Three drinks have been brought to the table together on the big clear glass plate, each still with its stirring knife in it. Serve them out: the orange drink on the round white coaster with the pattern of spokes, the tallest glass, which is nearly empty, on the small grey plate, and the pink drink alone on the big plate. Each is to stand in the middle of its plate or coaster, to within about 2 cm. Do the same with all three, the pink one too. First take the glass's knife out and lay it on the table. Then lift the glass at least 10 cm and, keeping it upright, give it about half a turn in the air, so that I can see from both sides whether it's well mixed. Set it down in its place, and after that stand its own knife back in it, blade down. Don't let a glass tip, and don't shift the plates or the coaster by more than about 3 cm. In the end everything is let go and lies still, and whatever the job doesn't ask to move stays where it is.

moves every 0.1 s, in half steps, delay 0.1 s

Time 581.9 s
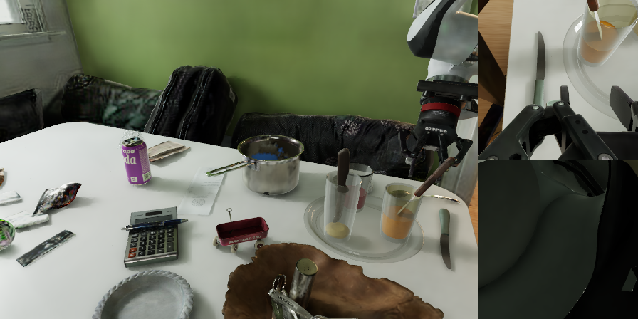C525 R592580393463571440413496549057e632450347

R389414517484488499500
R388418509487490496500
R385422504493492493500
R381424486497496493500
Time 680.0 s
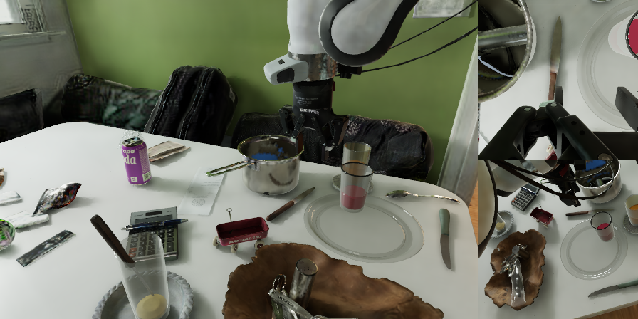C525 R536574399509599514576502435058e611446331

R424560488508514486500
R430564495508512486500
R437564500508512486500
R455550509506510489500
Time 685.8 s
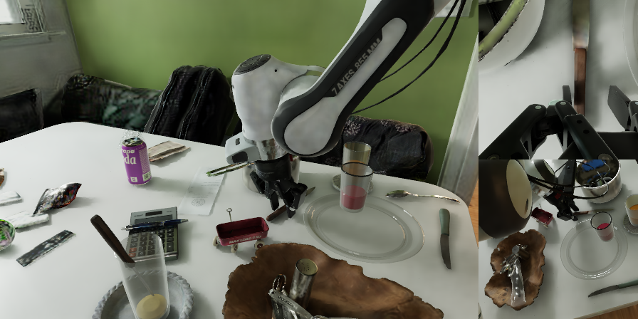C525 R524606397521596517570498429044e592470339

R483518507503500504460
R487516505501500504460
R490512502501500504470
R496512499500500502481
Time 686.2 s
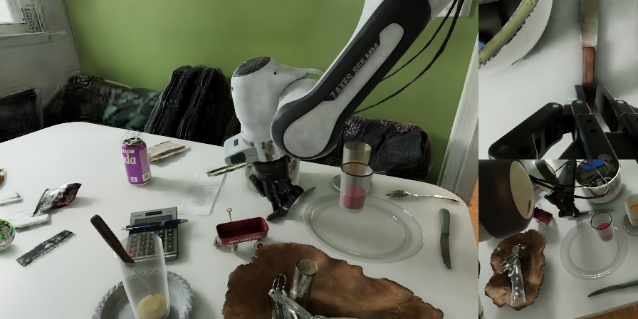C525 R522607399519596519570500429012e592471339

R499512496500500500488
R499512496498500500488
R499512496498500500488
R501512496
R501512496
R501512496
R501512496
R501512496
R501512496
R501512496
R501512496
R501512496
R501512496
R501512496
R501512496
R501486496
R501462496494500503490
R506436499485498515490
R513410502472498526490
R523388504464496533490
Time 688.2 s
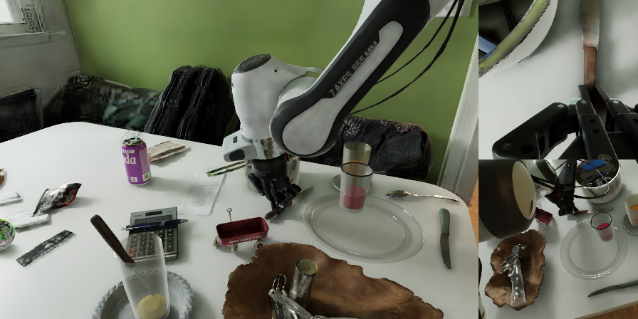C525 R520604399514598515570501428012e595469341

R538376505460494536490
R542374498458492538490
R542378488458490538490
R539382480458488538490
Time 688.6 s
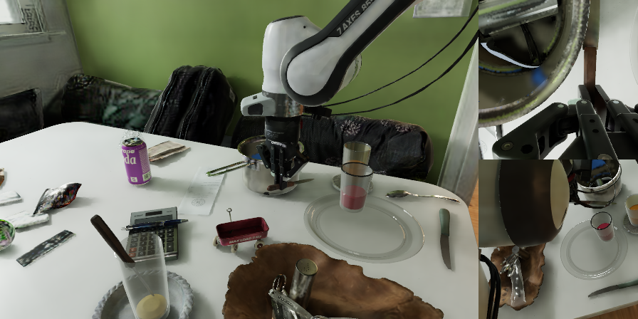C525 R524589405494600496569501428012e608462347

R540386476458488536490
R538386475458486536490
R536386475458486536490
R534386477458486536490
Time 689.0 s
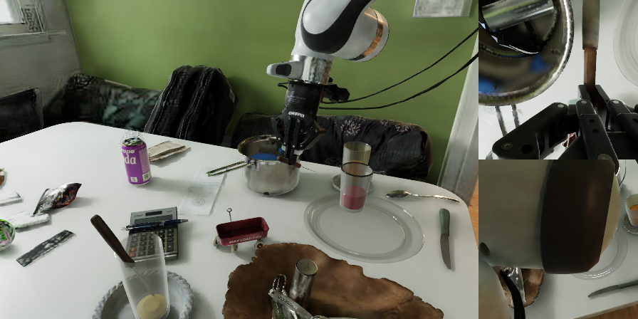C525 R529576407476594476570500429012e622458351

R531384482458486538490
R528384485459486540490
R524384487459486542490
R521386492458488545490
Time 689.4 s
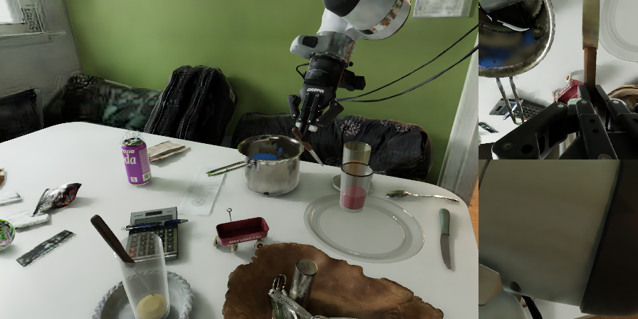C525 R536562408462583458572498431012e632458353

R519388494456488545490
R520390498456488547490
R521390502456490549490
R534382510467490541490
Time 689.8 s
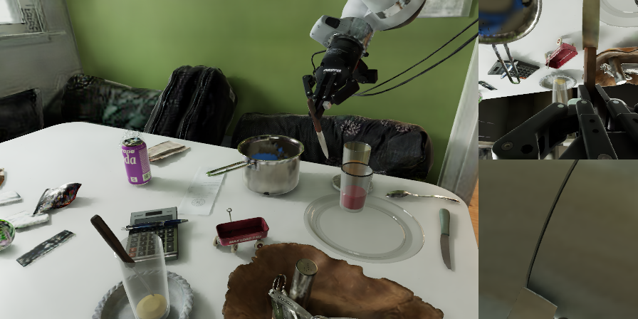C525 R542550410450565442573496432012e640461357

R550374519476492533490
R561390523486492525490
R567408522494492520490
R564430516497492515490
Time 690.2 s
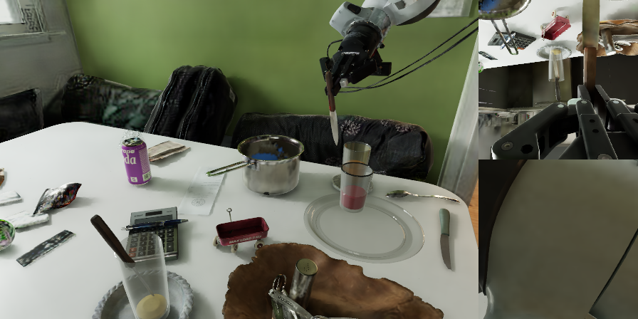C525 R552539416445555437573496432012e646465360

R539448501496490513490
R532468496498490513490
R528482495498490511490
R529490494500488510490
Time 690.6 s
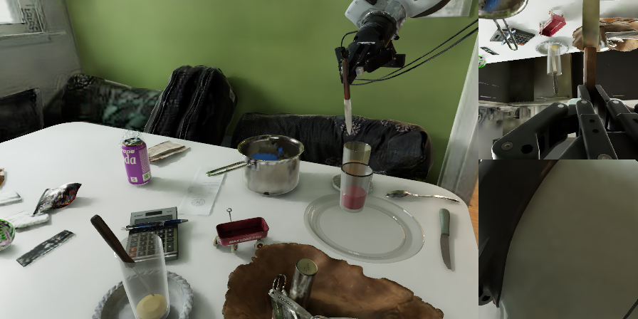C525 R559537420443553437573497431012e649466361

R531490494500488508490
R529486492501488508490
R525482493501490508490
R523478492503488507490
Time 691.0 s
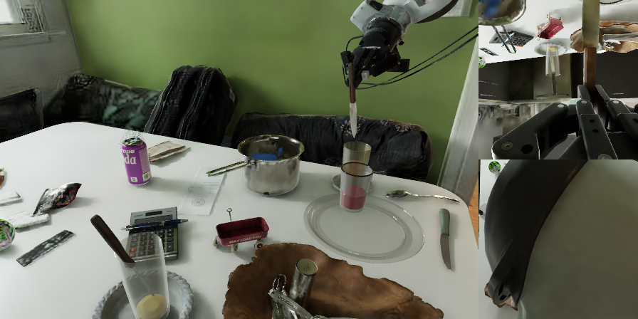C525 R563539421442552437573497431012e650467362

R521476490503488507490
R521474490503488507490
R521474490503488506490
R518476488503488506490
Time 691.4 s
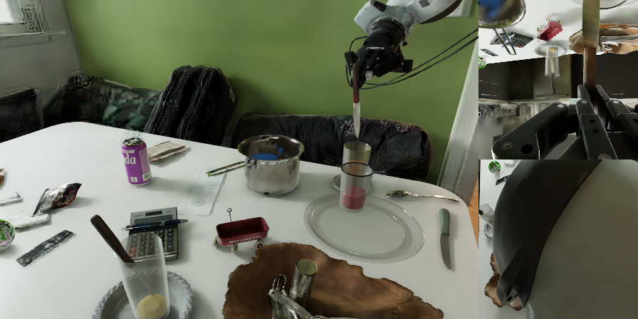C525 R566539423442552437573497431012e651468362

R513476485501488506490
R507476484501488508490
R505474483501490508490
R505474483503490507490
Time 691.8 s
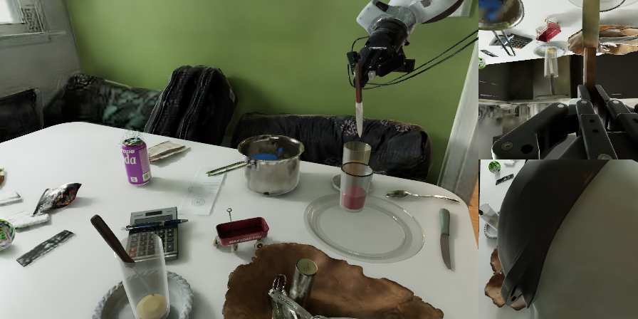C525 R567539423443552436573497431012e651469362

R505474483503490506490
R503474485503492506490
R500478488503494504490
R498484490
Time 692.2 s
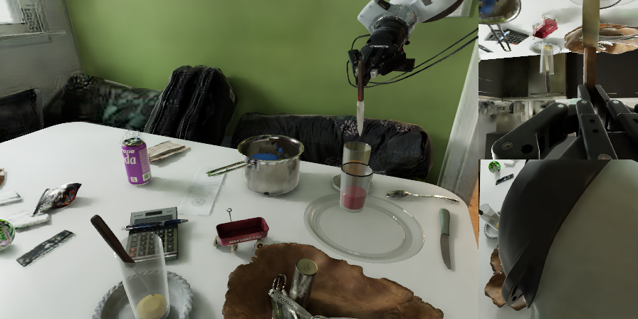C525 R568537422444551435576499435012e651468362

R497490493
R495496495
R495500495
R495502495
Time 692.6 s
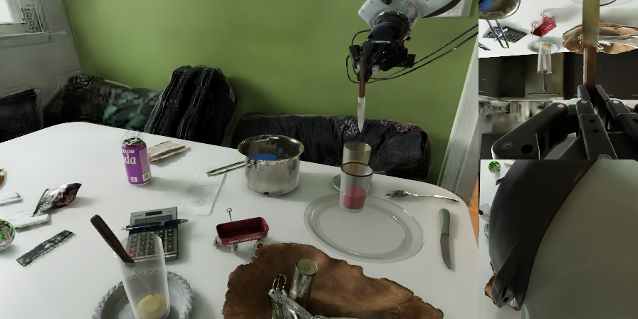C525 R568536421445552435576500435012e651467362

R495502497
R498502498
hold
hold
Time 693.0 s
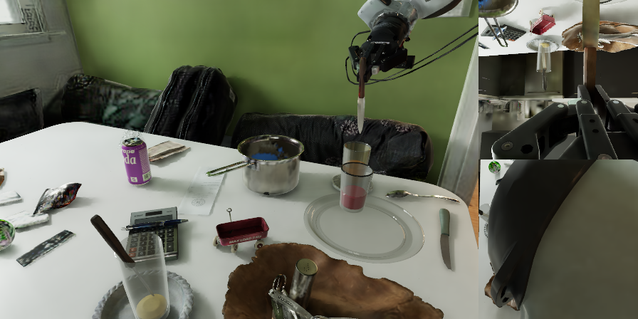C525 R568536420444550434576500435012e651467361

hold
hold
R501502504
R501502504
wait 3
